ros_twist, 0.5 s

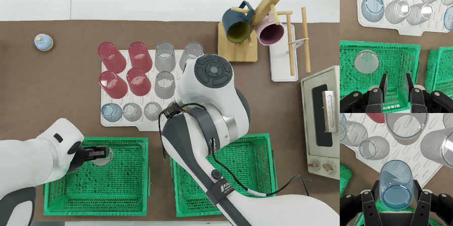R 548 -60 157, -5 12 -99, 53 -84 -13, 60. L 414 170 237, 3 -30 -95, 8 -95 30, 32. Camera 453 -16 879, 11 -2 -99, -1 -100 2

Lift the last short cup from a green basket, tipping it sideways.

right_twist: {linear: {x: -0.001, y: -0.002, z: -0.086}, angular: {x: -0.10, y: -0.04, z: 0.03}}
right_gripper: {position: 0.021}
left_twist: {linear: {x: -0.036, y: 0.004, z: -0.124}, angular: {x: 0.41, y: 0.03, z: -0.01}}
left_gripper: {position: 0.032}
